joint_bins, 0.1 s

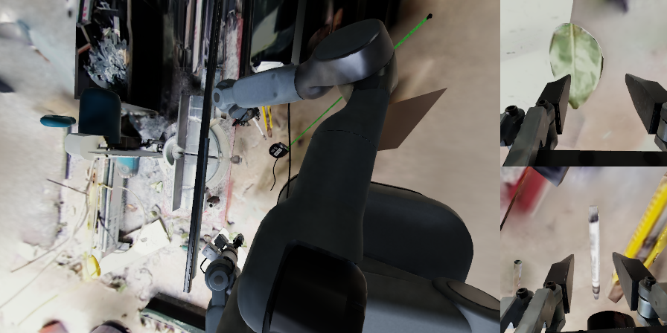R joints -78 31 8 85 132 -33 51, 201 -438 44, -11 13 -99, -75 -66 0, 36. L joints 45 -57 51 -103 -99 38 -73, 178 75 52, 3 5 -100, -43 -90 -6, 48. Camera 45 -365 954, 15 12 -98, -97 -18 -17

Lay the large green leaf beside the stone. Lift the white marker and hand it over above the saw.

131 133 125 121 123 126 125 91 128 126 130 134 132 127 132 89
